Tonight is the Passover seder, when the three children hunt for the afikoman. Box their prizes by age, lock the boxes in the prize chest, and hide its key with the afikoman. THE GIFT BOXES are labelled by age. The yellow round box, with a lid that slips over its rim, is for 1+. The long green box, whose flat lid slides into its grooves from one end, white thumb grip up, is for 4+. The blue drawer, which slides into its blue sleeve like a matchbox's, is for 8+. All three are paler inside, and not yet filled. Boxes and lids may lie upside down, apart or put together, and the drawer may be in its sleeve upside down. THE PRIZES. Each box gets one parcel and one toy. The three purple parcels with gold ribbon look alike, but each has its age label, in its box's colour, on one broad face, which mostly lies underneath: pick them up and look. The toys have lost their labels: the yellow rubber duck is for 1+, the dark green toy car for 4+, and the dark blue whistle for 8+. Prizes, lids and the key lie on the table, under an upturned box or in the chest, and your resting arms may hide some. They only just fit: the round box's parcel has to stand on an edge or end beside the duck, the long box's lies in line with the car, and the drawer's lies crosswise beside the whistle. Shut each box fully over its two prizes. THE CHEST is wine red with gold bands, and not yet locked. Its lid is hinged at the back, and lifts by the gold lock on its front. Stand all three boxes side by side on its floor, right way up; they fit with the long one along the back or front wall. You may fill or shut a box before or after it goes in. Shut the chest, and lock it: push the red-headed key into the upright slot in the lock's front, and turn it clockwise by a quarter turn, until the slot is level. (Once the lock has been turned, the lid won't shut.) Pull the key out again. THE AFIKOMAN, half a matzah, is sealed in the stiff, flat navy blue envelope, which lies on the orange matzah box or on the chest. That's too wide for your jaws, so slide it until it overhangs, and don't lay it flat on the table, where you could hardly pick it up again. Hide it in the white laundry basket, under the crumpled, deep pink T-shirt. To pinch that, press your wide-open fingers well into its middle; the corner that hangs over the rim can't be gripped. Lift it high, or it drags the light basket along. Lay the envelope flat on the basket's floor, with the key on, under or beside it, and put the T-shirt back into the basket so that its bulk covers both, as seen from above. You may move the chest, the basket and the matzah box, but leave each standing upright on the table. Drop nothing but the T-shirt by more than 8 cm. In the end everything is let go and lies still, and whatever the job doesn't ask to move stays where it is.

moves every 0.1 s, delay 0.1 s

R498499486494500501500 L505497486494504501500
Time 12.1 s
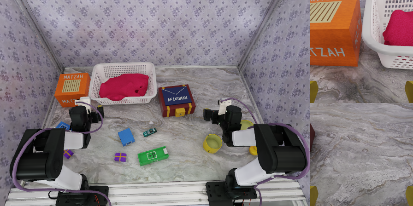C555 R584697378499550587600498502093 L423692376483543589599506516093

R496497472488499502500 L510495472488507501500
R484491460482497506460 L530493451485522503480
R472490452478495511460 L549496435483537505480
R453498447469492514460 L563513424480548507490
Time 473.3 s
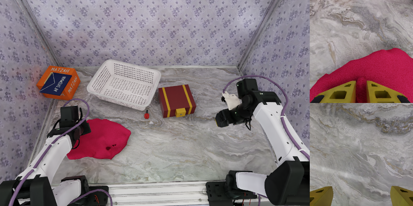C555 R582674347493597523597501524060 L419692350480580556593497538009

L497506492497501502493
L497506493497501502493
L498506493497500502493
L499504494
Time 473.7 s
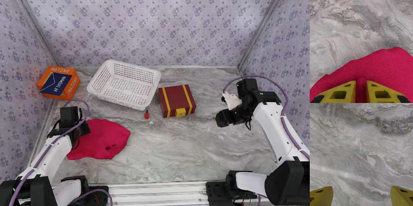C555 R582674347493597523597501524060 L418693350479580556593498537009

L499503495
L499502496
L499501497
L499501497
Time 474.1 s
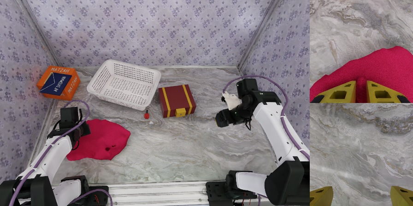C555 R582674347493597523597501524060 L418694349480581555593499536009

L499501497
L499501497
L499501497
L499500497
L499500498
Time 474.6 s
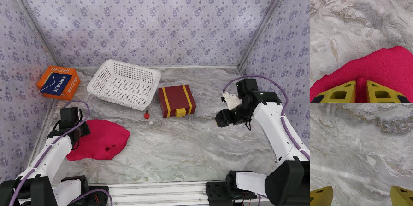C555 R582674347493597523597501524060 L418694349479581555593500537009

hold
hold
hold
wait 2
L501500500500500499540
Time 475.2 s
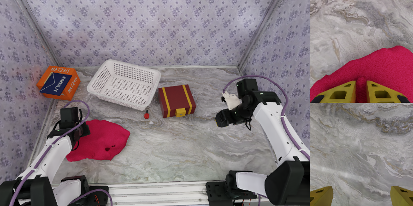C555 R582674347493597523597501524060 L418694348478581554593500537009

L501500500500500499540
L501500500500500499540
L503502500500501498534
L503502500499501498527
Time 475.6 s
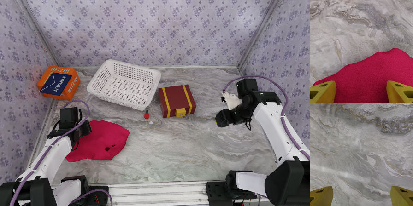C555 R582674347493597523597501524060 L417693348477580555592501538061

L503502500499501498511
L503502501
L502502501
L502502501
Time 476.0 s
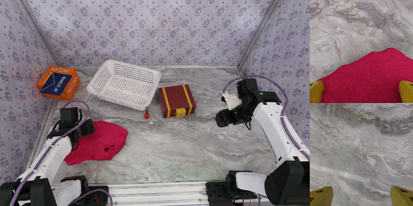C555 R582674347493597523597501524060 L417693348477581554592501538080

L502501501
L503501501
L503492496497501499500
L503483490494501498500
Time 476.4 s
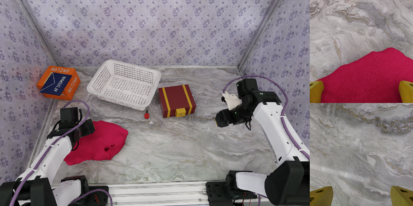C555 R582674347493597523597501524060 L417694348477581554593501538080

L502465490495501499500
L500448493
L498435498
L497429501504499502500
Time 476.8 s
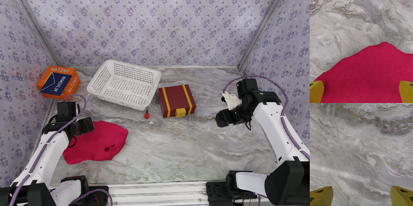C555 R582674347493597523597501524060 L419685346481585549593500536080

L496438502505499502500
L496448503506499503500
L496468501505499503500
L496480500504499503500
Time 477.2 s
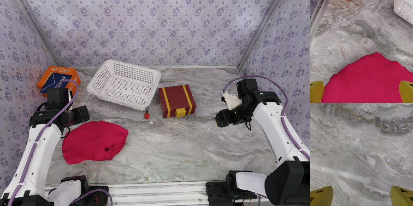C555 R582674347493597523597501524060 L419668349481583552593499536080

L495487500503499502500
L495486502504499503500
L495485504505499503500
L495484505506499503500
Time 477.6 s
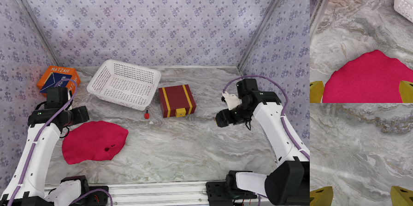C555 R582674347493597523597501524060 L419667347481584550593499536080

L495486505506499503500
L496489503505499502500
L496491503504499502500
L496492503504499502500
